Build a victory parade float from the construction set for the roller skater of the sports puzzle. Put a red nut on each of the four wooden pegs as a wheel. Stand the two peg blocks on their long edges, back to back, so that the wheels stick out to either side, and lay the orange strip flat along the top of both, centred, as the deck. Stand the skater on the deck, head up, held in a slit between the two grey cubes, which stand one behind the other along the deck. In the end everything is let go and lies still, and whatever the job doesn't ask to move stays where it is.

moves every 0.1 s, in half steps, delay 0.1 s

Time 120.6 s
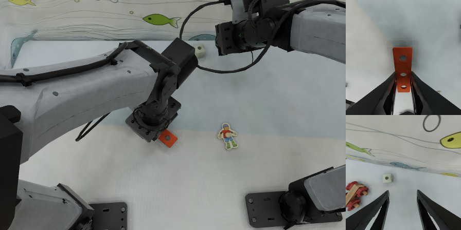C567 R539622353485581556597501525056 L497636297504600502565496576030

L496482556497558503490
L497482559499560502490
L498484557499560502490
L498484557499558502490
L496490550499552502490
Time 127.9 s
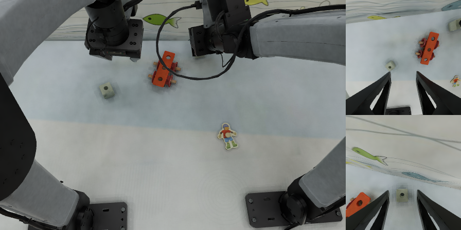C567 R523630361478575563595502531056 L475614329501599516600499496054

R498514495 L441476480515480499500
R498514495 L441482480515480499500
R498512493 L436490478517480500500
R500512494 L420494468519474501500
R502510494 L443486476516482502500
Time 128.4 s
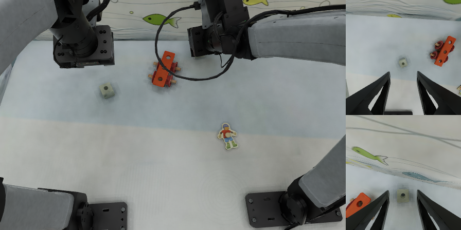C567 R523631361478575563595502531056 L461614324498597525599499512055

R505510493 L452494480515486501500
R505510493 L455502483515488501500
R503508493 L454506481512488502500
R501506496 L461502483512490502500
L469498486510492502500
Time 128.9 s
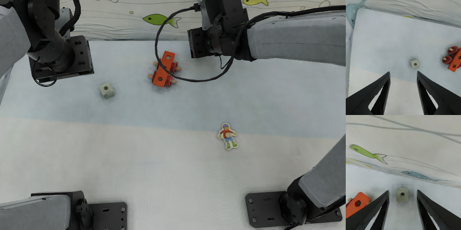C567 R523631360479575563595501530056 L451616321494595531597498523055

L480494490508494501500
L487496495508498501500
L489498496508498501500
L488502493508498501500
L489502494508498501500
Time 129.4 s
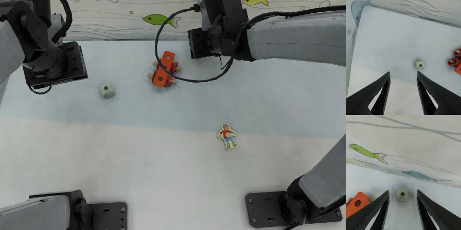C567 R523632360479575563595501530056 L447619319493594533596498526055

L489502496508498501500
L491500497506498500500
L493496495506498500500
L496492499506500500500
L496490499506500500500
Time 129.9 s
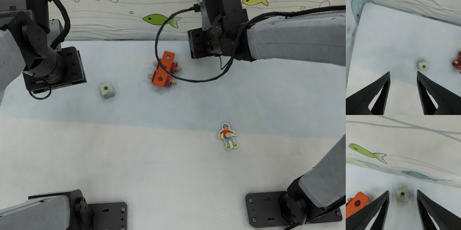C567 R523632360479575563595501530056 L446621319492594533596498528055

L496488499506500500500
L496488499506500500500
L498488499506500500500
L500488500506500500500
L500494500
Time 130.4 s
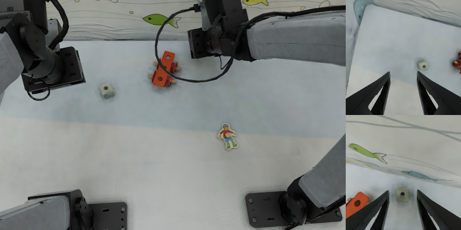C567 R523632360479575563595501530056 L445620319491593535596498528055

hold
hold
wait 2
R500514500498500499500
R500526500496500499500
R501534498
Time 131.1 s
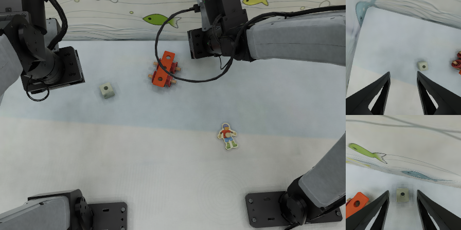C567 R523633360480576562595501530056 L445620319491593536596498528055

R501522498496500499500
R499516497
R497512501498500499500
R497516501
R498518499498500499500
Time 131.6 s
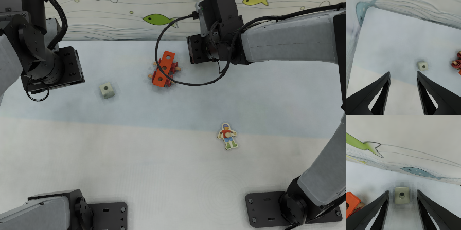C567 R523638360481577560595501530056 L445620319491593536596498528055

R497508501
R498510499498500499500
R498510499
R497508501
R497504501
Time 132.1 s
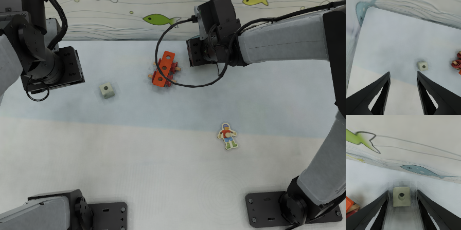C567 R523641360481578559595500530056 L445620319491593536596498528055

hold
hold
hold
R498498499500500500465
R498498499500500500465
R498498499500500500484
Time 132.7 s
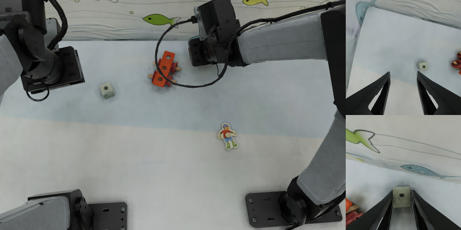C567 R523641360481578559595500530033 L445620319491593536596498528055

R498498499500500500492
R498498499500500500492
R500498500500500500492
R502480501
R502460501504500501490
R498432499504502501490
R492406504505506504490
R469372503510518508490
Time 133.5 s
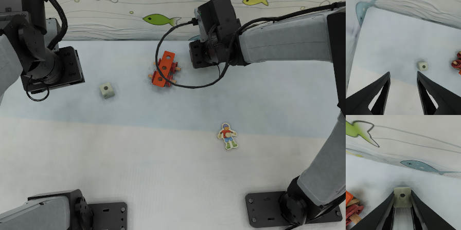C567 R524641356483582555595500530029 L445620319491593536596498528055

R448342508515528512490
R456362516519526513490
R455380513518536515490
R455404496510546514490
R437418485509554516490
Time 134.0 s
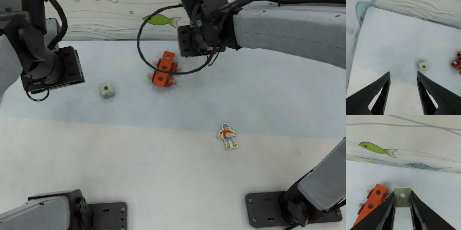C567 R516626352490584554598501518029 L445620319491593536596498528055

R428432488509560521490
R440474490508560518490
R453502493507554515490
R468506499508544514490
R481504510510532508490
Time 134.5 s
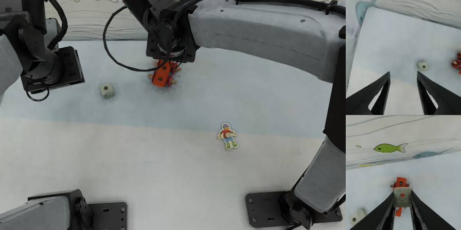C567 R503622344500584554599506490029 L445620319491593536596498528055

R489500517511524506490
R493502519512516502490
R493500519510510502490
R494498517511506500490
R498502512508506496490
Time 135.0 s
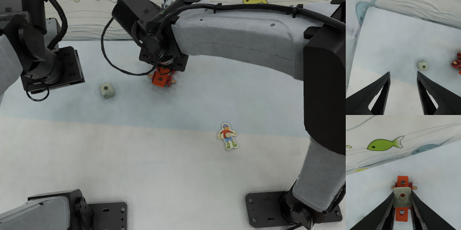C567 R501627344505583555597508479029 L445620319491593536596498528055

R500506511508504495490
R500508511507504494490
R503508510507504494490
R503506510506504496490
R501500509506504496490
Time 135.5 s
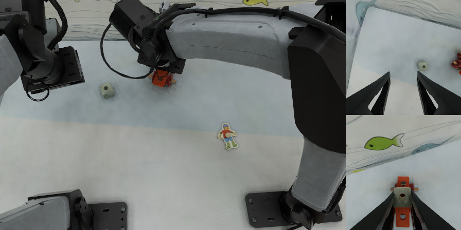C567 R501629345507582556597507478029 L445620319491593536596498528055

R504498508505502498490
R504496508505502498490
R504496508
R504496506
R504496506
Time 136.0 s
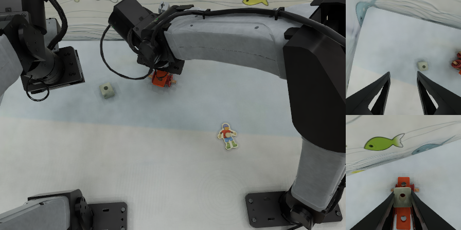C567 R501630345508582557597507477029 L445620319491593536596498528055

R503498503
hold
hold
hold
hold
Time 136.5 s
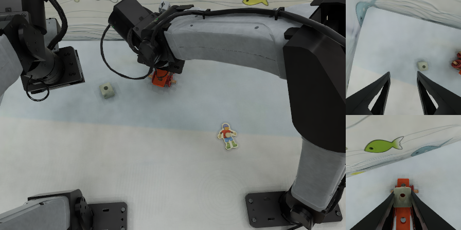C567 R501629346509581558597506477029 L445620319491593536596498528055

R500506500500500496490
R501512498501502492490
R498512499500502494490
R496508499500502494490
R497502501500502494490
R495498502502504494490
R492500504
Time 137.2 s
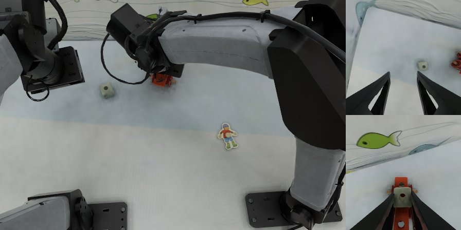C567 R502632345514580558597500476029 L445620319491593536596498528055

R492500504
R492500504
R492500504
R492500504
R493500502
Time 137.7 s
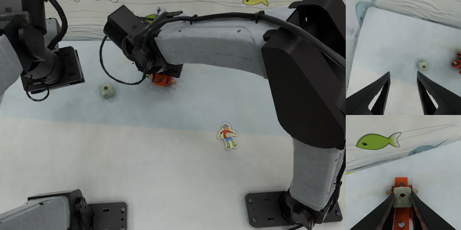C567 R502632346516579559597499475029 L445620319491593536596498528055

R494500500
R496500500
R496500499
hold
hold
hold
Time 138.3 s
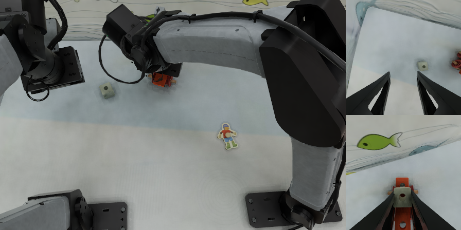C567 R501632346516579559597499475029 L445620319491593536596498528055

hold
hold
R500500500500500500529
R500500500500500500529
R502498501500500500518
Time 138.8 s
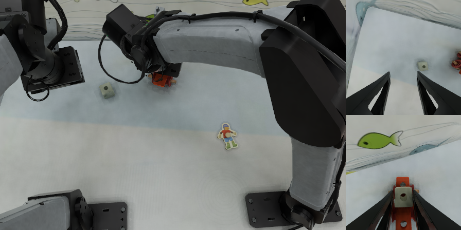C567 R501633346515580558597500475048 L445620319491593536596498528055

R503494503
R503494503
R503494503
R503480503506500500500
R504466506507502503500
R505444504511502506500
R502424505514502509500
R508408507515500512500
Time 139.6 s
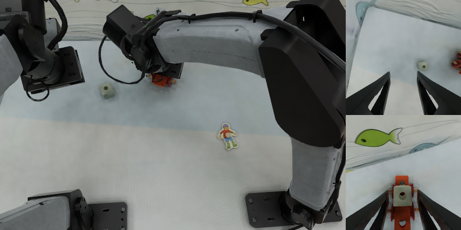C567 R501632345515581557597499475058 L445620319491593536596498528055

R514400507514500514500
R528416504509500510500
R539438499504496506500
R550458497499496504500 L519506505503496499500
R559474490496494500500 L536512511506490500500
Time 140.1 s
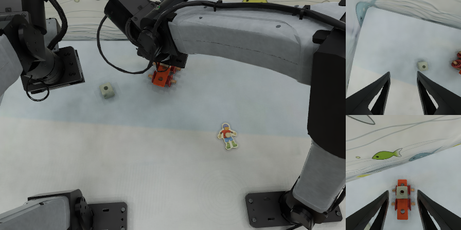C567 R503620345510578561597506476058 L445620319491593537596498528055

R561482486494494500500 L558524515508484501500
R557484485494492500500 L568532517510476502500
R545486489495494502500 L550528510506476500500
R557484485495492502500 L540542506504472501500
R572486480493490502500 L539554510504472501500
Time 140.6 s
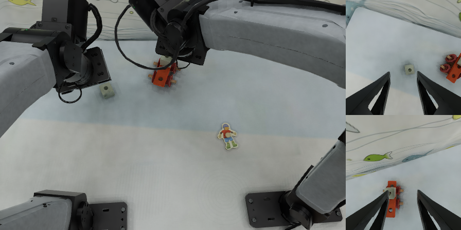C567 R512618344509581558597505478058 L457623323490589544594494533055

R588482477490488503500 L532556506501478503500
R591480479490486503500 L514550497499482504500
R588484477489484502500 L501538496498486506500
R585490472487482500500 L500526496496492505500
R584494469487480500500 L500520496496496505500
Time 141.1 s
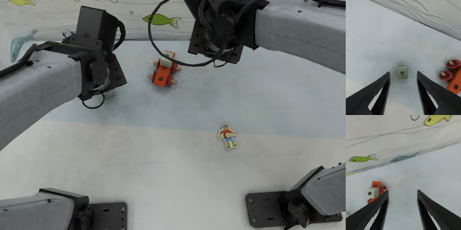C567 R530614342507584554598505480058 L463631324486588545590493542055

R587496468487480500500 L501512496
R587496468487480501500 L501512496
R585498468487478501500 L501512496496500505500
R581498466487478501500 L501512496496500505500
R579500465487478501500 L499510497
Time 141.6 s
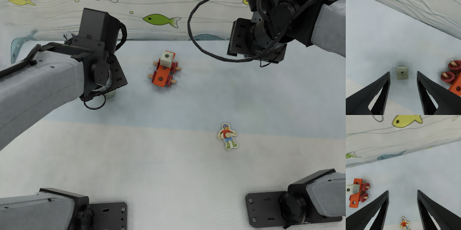C567 R549613338504588547599503485058 L463632324485588544590493543055

R576500467487476501500 L499506497
R576500467487476500500
R574500468489476500500
R573496470491476501500
R574494472491476501500
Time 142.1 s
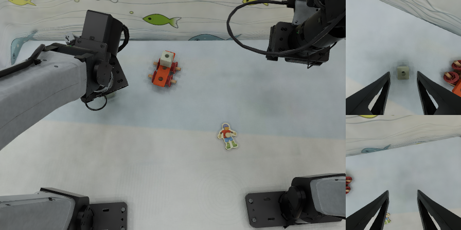C567 R567613333503593538600501491058 L463633324484589543590495544055

R567490476493476502500
R555484484499476502500
R544480495503478503500
R535482498501480503500
R528486500501484503500
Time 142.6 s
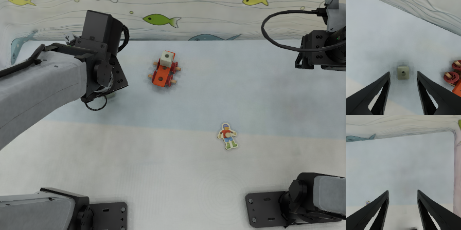C567 R582613328501595530600500498058 L463633324484589543590495544055

R521490501501486503500
R517492500501488503500
R516492502503490503500
R516492502503492503500
R515492499503494503500
